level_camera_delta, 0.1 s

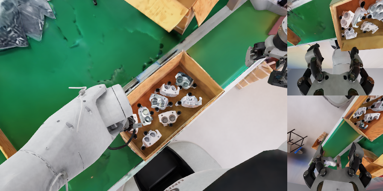R 366 665 253, -4 99 -16, -98 0 21, 89. L -78 724 46, 1 99 -13, 89 5 45, 89. Camera 958, 0 98 22, 100 0 0

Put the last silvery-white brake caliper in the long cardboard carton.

R500500500500500500499 L432475489507508501499
